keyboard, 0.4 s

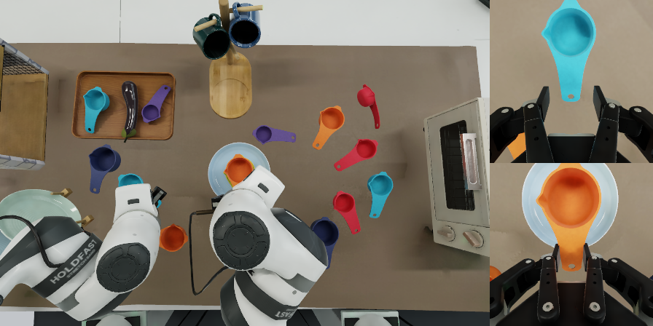R -7 642 -11, -2 99 14, 100 0 9, 34. L -267 690 -31, -27 93 23, 64 0 77, 55. Camera 753, 0 99 11, 100 0 0

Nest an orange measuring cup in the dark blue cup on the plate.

R> f5 x34 L> a2 f9 w2 x1
